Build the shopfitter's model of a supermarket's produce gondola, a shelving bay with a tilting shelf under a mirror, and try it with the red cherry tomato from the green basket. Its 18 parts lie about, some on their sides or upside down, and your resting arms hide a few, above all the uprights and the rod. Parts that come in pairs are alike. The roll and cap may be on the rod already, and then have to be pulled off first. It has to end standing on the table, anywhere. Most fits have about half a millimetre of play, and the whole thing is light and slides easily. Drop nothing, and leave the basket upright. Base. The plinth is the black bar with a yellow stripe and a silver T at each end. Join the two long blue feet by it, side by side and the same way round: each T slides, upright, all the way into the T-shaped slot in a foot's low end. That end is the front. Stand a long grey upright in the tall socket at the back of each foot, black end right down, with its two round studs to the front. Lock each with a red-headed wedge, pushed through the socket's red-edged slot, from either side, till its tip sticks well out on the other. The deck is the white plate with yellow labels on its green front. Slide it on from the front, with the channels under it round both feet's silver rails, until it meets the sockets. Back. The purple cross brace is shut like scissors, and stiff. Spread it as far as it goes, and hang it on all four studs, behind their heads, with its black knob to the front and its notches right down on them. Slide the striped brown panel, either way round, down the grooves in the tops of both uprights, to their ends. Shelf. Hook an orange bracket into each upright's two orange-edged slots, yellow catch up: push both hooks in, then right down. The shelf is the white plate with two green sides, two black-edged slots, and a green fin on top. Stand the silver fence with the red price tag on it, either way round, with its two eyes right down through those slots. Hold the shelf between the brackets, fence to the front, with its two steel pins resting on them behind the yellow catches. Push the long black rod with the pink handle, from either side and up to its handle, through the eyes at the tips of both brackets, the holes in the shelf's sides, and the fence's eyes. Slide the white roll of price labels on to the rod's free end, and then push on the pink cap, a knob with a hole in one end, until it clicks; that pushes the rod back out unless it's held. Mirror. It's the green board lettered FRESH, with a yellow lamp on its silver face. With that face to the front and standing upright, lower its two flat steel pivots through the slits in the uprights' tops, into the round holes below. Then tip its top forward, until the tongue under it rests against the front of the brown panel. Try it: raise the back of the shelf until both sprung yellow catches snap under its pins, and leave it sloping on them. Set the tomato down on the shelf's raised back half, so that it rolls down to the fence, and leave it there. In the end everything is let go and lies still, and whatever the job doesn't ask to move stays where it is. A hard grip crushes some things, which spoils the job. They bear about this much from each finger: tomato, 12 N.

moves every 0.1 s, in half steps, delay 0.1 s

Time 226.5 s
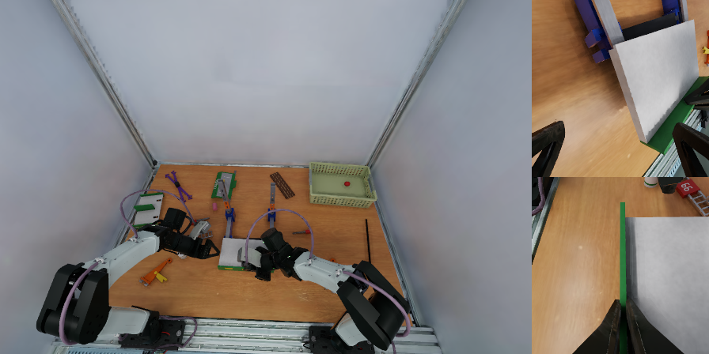C550 R479707314426567502504502600005 L448705328565576505572440466092

R503496485496498500495
R506492481491496500495
R505486479489492501495
R505482475488490502495
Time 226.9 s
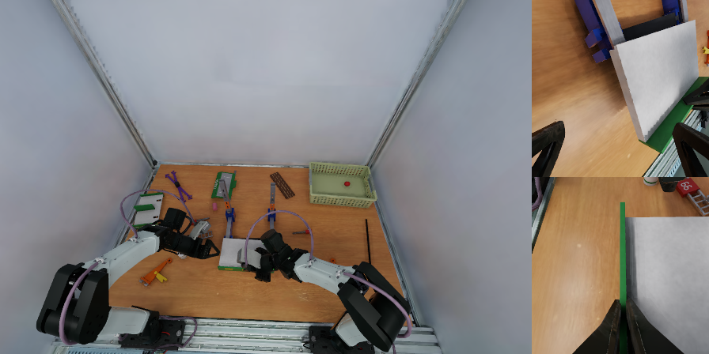C550 R479707314427568504504500600005 L448705328565576505572440466092

R504484478488490502495
R501484481488490502495
R499484485488490504495
R492478493493490508495
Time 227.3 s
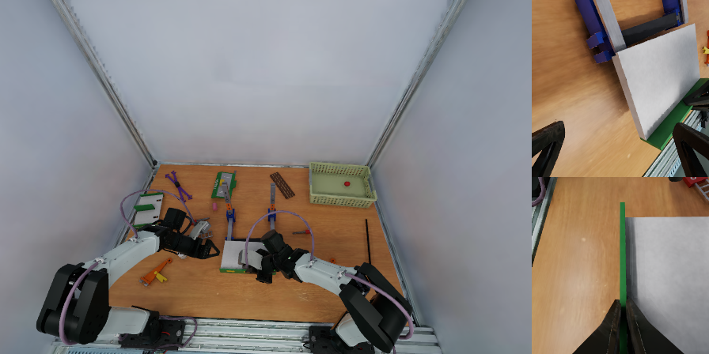C550 R483710311431573499504506600005 L448705328565576505572440466092

R479460507502490517495
R479460507502490517495
R479460507502490517495
R477460508502490517495
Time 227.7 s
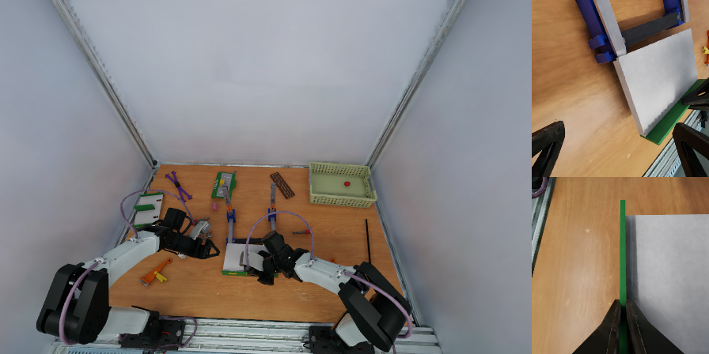C550 R483710311431572498504506600005 L448705328565576505572440466092

R476460506502492517495
R476462506504492516495
R453440523518488529495
R451438524521488530495
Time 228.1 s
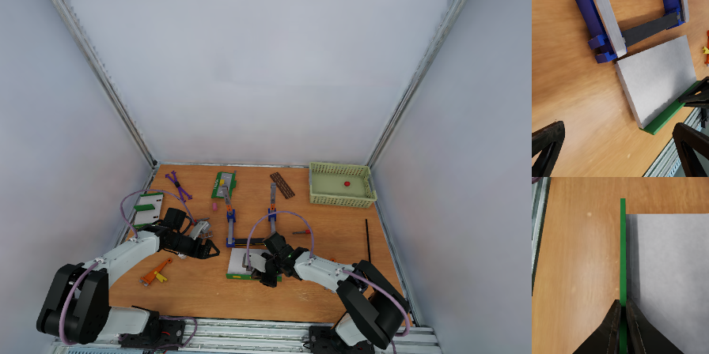C550 R486713309436577494507514599005 L448705328565576505572440466092

R453440523521488530495
R455444522521488530495
R457446525521490527495
R461450528523492526495
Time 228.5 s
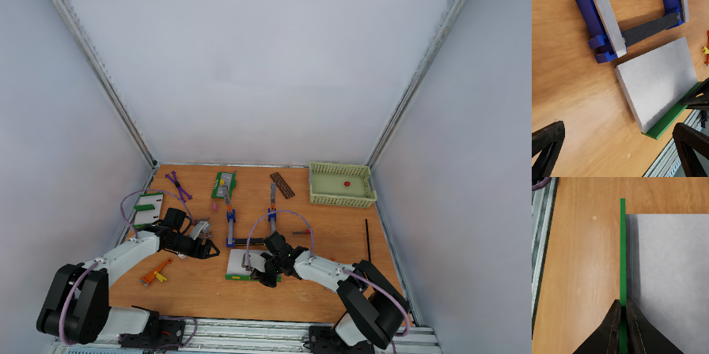C550 R485712308434575491504516599005 L448705328565576505572440466092

R466456530523494522495
R474468528518498517495
R480480522513500511495
R486490516511500508495
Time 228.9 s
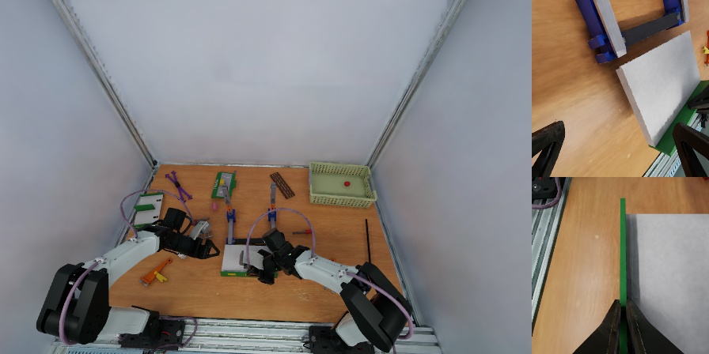C550 R482707310429570494501510599005 L448705328565576505572440466092

R492496511506500503495
R498500508
R502504504
R501504502
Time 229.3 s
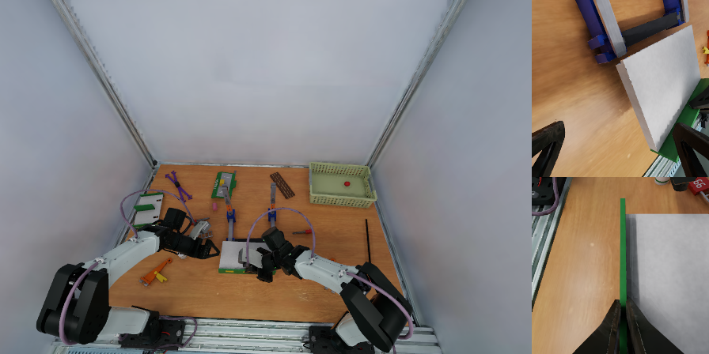C550 R481706312427568496500506600005 L448705328565576505572440466092

R502506499
R502506499
R503506501
R503506501
R503506501
R502506499
R502506499
R502506499
R502506499
R504504498
R504502498
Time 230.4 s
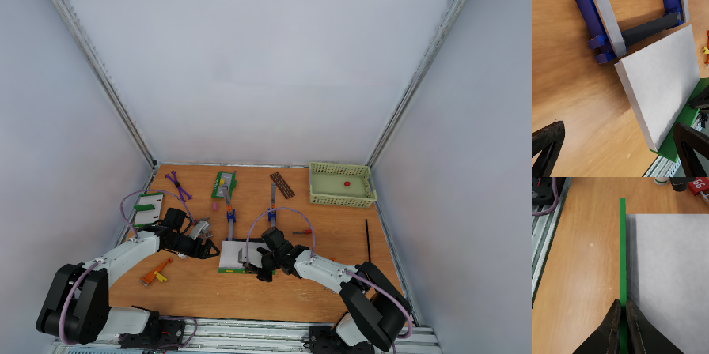C550 R480706312427568496500506600005 L448705328565576505572440466092

R503502501
R508508498502500495495
R512512496504498491495
R513516495508498489495
R515516494509496486495
R512512493508496489495
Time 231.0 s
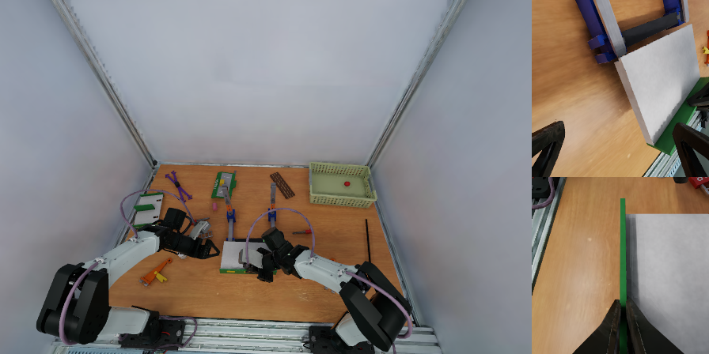C550 R482707312430571497501504600005 L448705328565576505572440466092

R513514491508494489495
R512512489508494489495
R508510489507494492495
R505506488505494493495
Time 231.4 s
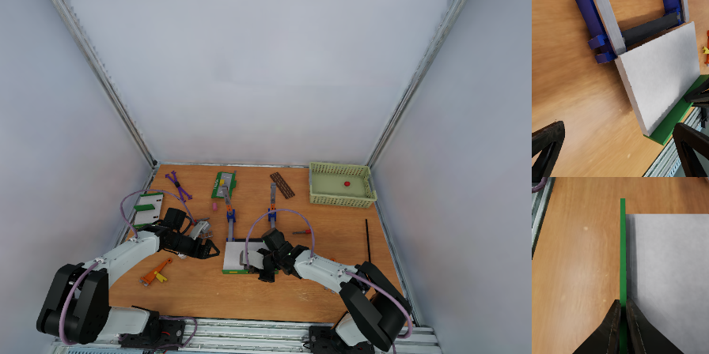C550 R483709312433574499500501600005 L448705328565576505572440466092

R503504489503496496495
R502502490
R500500491
R500500491
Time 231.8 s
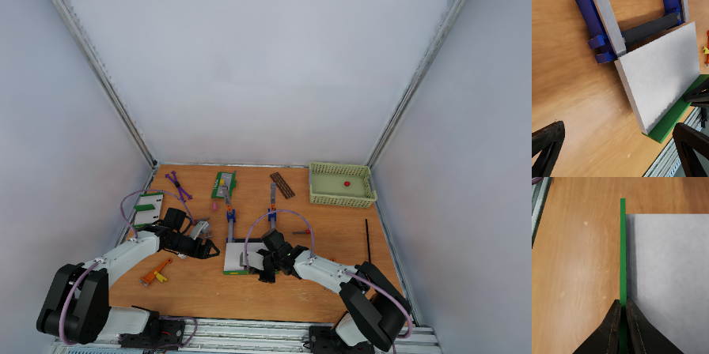C550 R484710312434575499499501600005 L448705328565576505572440466092

R500498491
R501498493
R503498496
R504498498
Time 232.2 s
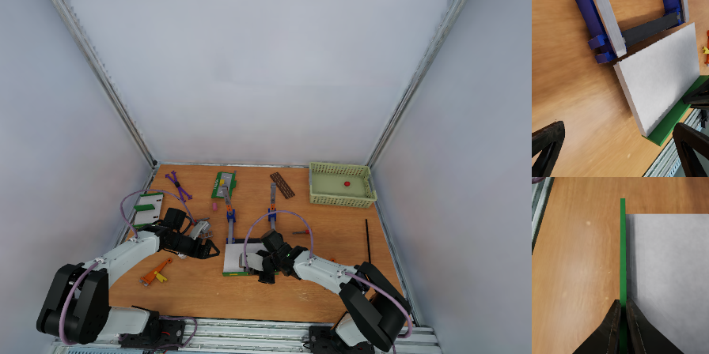C550 R484710311434575498498501600005 L448705328565576505572440466092

R504498498
hold
R504502498
R504506498
